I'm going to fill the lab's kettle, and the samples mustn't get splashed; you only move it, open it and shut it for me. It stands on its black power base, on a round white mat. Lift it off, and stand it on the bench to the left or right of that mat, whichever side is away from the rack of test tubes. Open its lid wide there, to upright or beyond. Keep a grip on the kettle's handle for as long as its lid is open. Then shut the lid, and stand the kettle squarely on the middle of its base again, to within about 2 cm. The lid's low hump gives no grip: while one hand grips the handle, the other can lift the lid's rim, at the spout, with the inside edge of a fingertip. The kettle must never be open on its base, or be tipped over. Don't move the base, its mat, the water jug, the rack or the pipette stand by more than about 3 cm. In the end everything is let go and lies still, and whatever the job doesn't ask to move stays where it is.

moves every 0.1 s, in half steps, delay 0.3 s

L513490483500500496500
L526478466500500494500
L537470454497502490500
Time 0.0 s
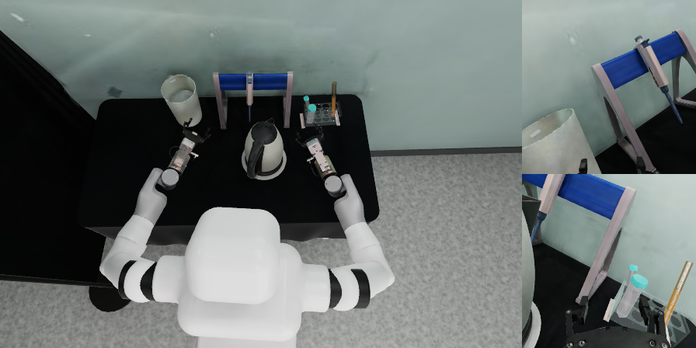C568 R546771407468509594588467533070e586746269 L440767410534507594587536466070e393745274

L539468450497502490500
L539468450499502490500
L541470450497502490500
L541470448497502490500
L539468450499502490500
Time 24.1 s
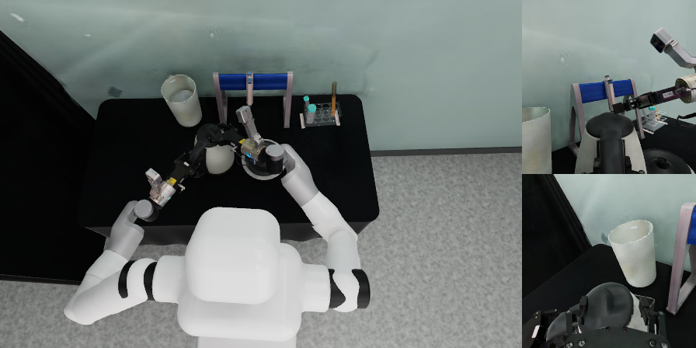C568 R460745391422526557562534570070e563746296 L442756371558498582582500442034e380734246

R516494499 L504506496
R510494499 L504504498
R502496498 L504504498
L504506496
L504506496
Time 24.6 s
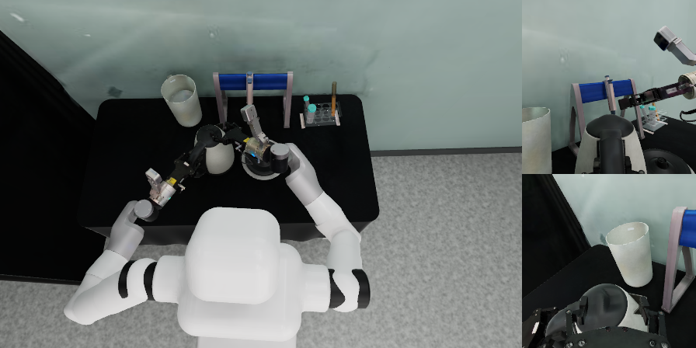C568 R464744392422526557562534570070e565745295 L442756371558498582582500442034e380734246

L504504498
L504504498
L504506496
L504506496
L504504498
R521494487 L504500498
R540488472 L504496496
R556484467 L504494496
R560484464 L504490498
R549488473 L504490498
R553494481 L504488498
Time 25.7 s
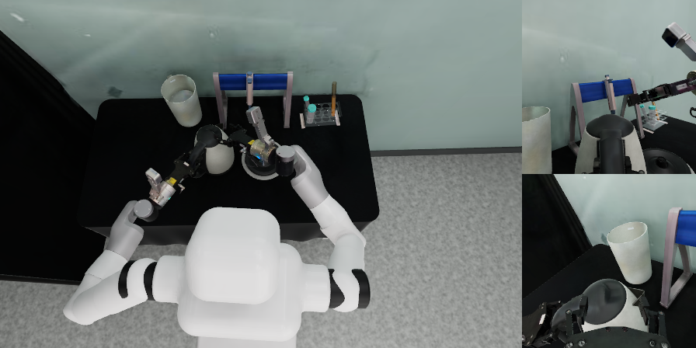C568 R469741388421525556562535571070e570746292 L442756371558499582582500442034e380733246

R563494482 L504484500
R558498491 L504482500
R558500493 L504476500
R566500494 L504470500
R560502500 L504470502
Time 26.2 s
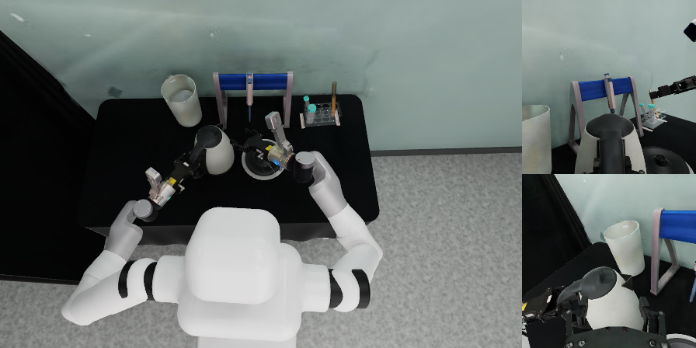C568 R483739382421525556562535571070e581744284 L442756371558501582582500442034e379733245

R558502501 L504460502
R566500496 L504452502
R560500500 L506452502506502498490
R560502498 L508442502506502498490
R568502498 L510434501
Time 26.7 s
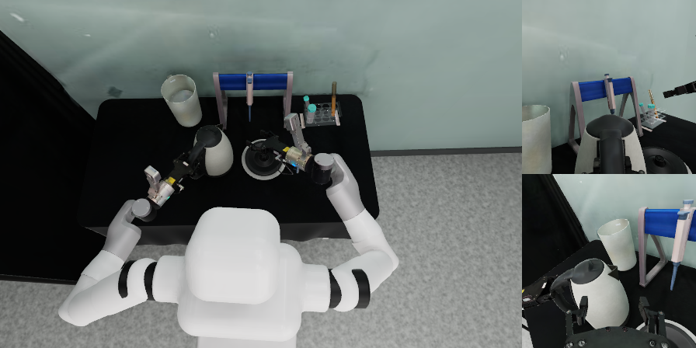C568 R497739380421525556561535571070e590741278 L442754371558502582582499442034e378731245

R560502500 L512436501508502500490
R560504500 L534446500506498500490
R568502498 L554452499506494498490
R562506502 L556452497508498496490
R558506503 L562462496506498496490
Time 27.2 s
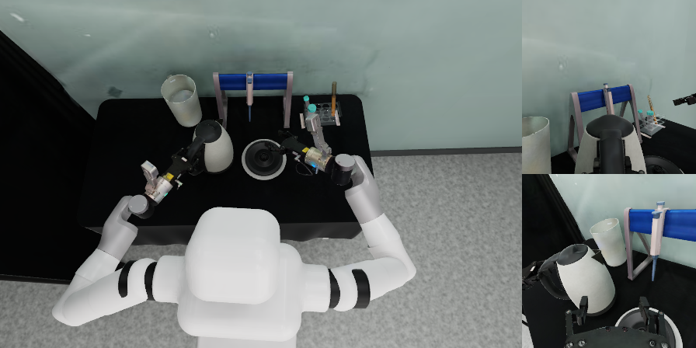C568 R512738379421525556561535571070e599735272 L443745371557503582582500443034e376729245

R560504498 L570474500506494498490
R564502502 L580472495506496496490
R562504500 L580470497506496496490
R566504500 L580470497508494496490
R564504500 L578468497508496494490
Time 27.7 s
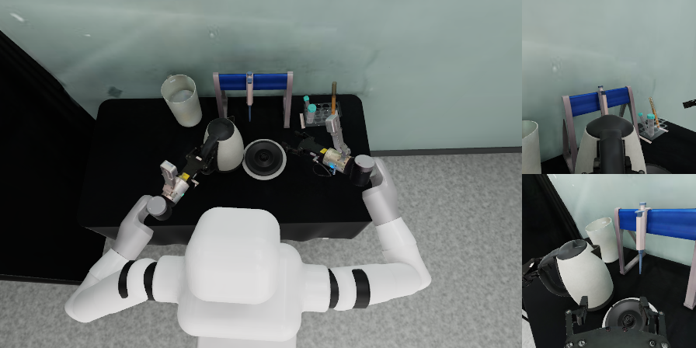C568 R527738378421525556561535571070e605729267 L456743371552504585585500448034e381735247

R552504501 L578468497506496494490
R540502500 L578470499506494496490
R534502500 L578468497508494494490
R520502503 L570472498506496494490
R508502504 L560478498504496496490
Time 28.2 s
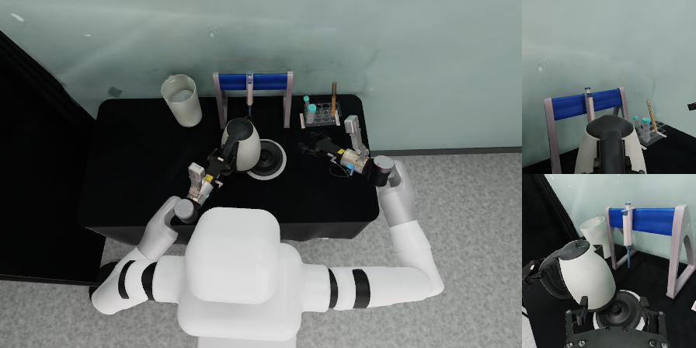C568 R540739378421525556561535571070e609723263 L474743371547503588588501453034e392746252

L550476499506496496490
L540476502506496496490
L532478502506496498490
L520478501506498498490
L514482499504500496490
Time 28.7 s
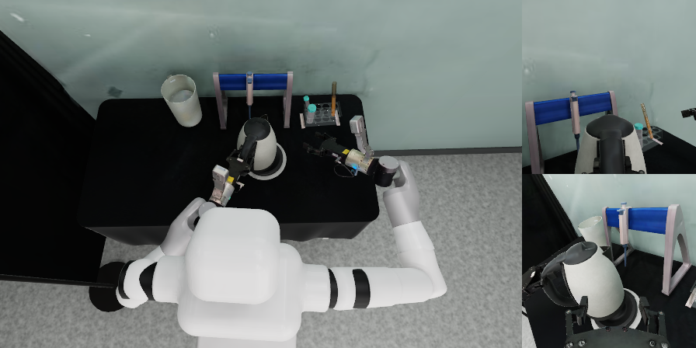C568 R543739378421526556562535571070e610722263 L489743370543502590590500457034e404753256

L508488502504498496490
L508490502506498496490
L508488502506500496490
L508488502506500498490
L508486502506498498490
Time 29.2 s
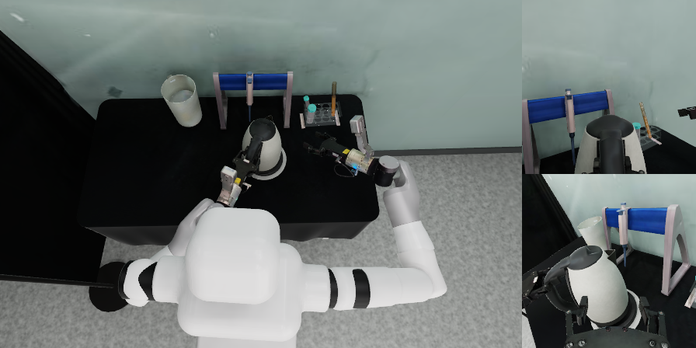C568 R544739378422525556562535570070e610722263 L494745370541503591591500459034e408755257

L506482502506498496490
L504478502506500496490
L500474502506500496490
L500474502506500496490
L500474502506500496490
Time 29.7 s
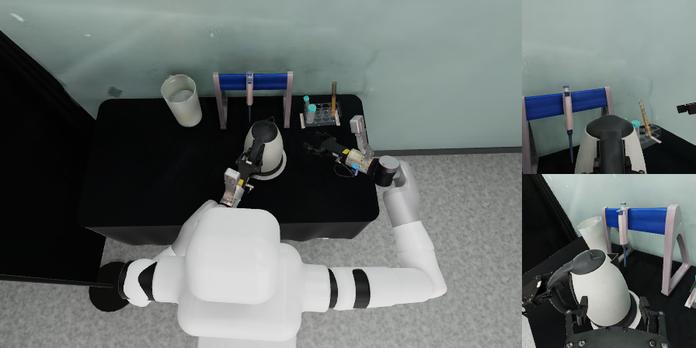C568 R544739378422525556562535570070e610722263 L495747370541503591591500459034e410755257

L500474502506500496490
L500480502
L500486502
L500492500
L500496500
hold
